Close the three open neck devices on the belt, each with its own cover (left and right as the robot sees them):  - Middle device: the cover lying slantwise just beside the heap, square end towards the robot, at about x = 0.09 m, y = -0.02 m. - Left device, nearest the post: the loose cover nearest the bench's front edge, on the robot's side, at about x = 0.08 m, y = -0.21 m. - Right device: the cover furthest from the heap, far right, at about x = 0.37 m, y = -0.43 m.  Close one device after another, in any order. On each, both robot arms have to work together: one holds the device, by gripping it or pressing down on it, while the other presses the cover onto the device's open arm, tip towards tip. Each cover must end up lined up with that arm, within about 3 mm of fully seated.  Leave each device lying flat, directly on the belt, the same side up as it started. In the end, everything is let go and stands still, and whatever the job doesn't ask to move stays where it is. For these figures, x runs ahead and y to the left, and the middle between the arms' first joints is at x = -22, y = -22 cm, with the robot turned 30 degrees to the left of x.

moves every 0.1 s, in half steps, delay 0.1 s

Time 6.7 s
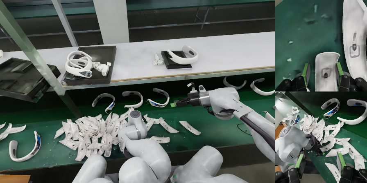C550 R550678371415550518548557567068e621624242 L483764347493600494409496542058e499632254

L483506511504506507500
L483506511504506507500
L482506509502506508500
L482506509502506508500
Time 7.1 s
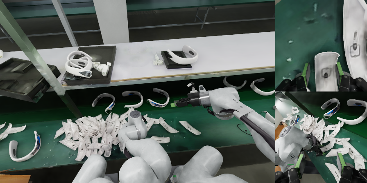C550 R550678371415550518548557567068e621624242 L483765348493600494410496543058e500633254

L486504508501504506500
L493504504
hold
L503500496
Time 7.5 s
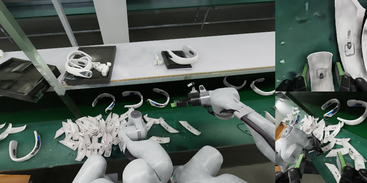C550 R550677371415549519548557567068e621624242 L480765349489599496411492545058e502635253

L504498495
L504496495
L503496496
L503496496
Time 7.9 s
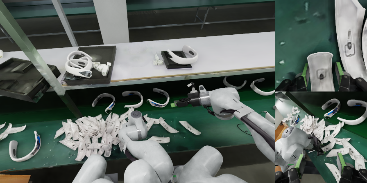C550 R550677371415549518548557567068e621624242 L481766349489599495411492545058e502637253

L503496496
L503496496
L504496498
L503496496
L503496496
L503498496
L503498496
L503498496
L503498496
L502500495
L500500496
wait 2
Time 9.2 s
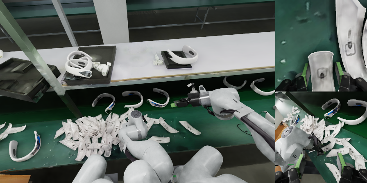C550 R550677371415549518548557567068e621624242 L481765349490599495411493545058e502636253

hold
hold
hold
hold
